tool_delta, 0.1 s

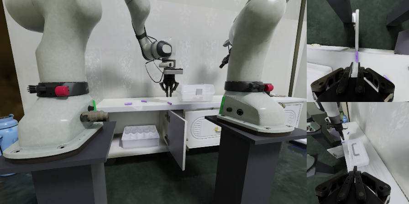R 504 -90 945, -61 79 8, 12 0 99, 0. L 105 110 829, 0 100 0, -96 0 -27, 20. Camera 498, 0 19 98, 100 0 0

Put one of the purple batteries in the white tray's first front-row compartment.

R500500500500500500499 L502502501500500500501
